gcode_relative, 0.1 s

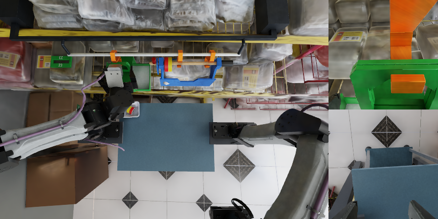R -252 -166 235, -19 11 -98, 2 99 11, 43. L 231 178 172, 96 3 -27, 3 -100 -2, 85. Camera 0 -4 775, 13 2 -99, 1 -100 -2

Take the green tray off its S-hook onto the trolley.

T1 G91 G1 X0.0 Y0.0 Z0.0 A0.0 B0.0 C0.0 S44.3
T2 G91 G1 X-0.2 Y-0.2 Z-0.4 A0.1 B-0.2 C0.0 S85.8
